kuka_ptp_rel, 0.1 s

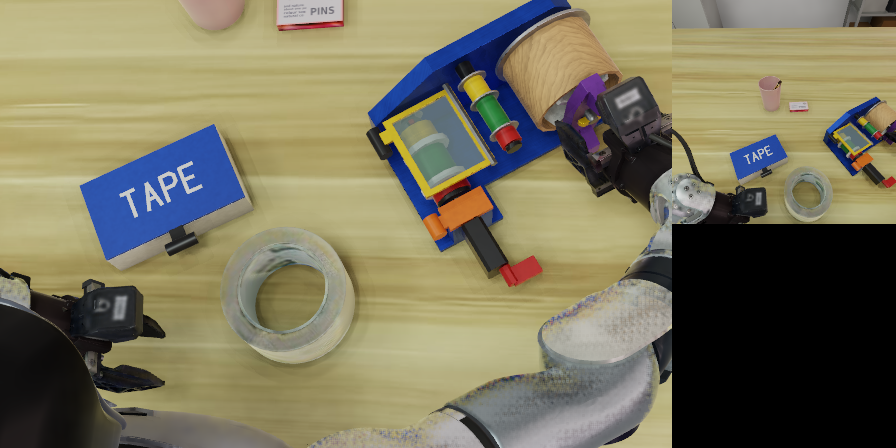R joints -43 -52 80 71 88 -20 53, 359 -290 65, 74 43 -52, -50 87 0, 49. L joints -55 83 -84 -44 -57 32 -18, 132 76 86, -6 -58 -82, 97 15 -18, 39. Camera 1 -204 877, 30 15 -94, 6 -99 -14

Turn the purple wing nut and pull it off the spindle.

R: GRIP(50.0)
L: PTP_REL {A1 0.64, A2 1.02, A3 -0.28, A4 0.18, A5 0.78, A6 -1.17, A7 -0.54}
L: GRIP(40.0)
